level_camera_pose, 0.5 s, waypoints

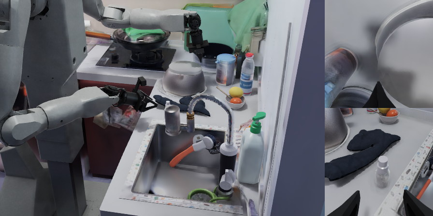R -44 889 1566, 84 39 38, 41 0 -91, 54. L 195 831 1903, 19 98 0, -98 19 -1, 0. Base. Camera 1187, 0 51 86, 100 0 0
R489722641584539538541500409054 L549708726519598500402519499000 B500500500

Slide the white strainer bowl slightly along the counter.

R489722641584539538541500409055 L557717723513599501401513498000 B500500498
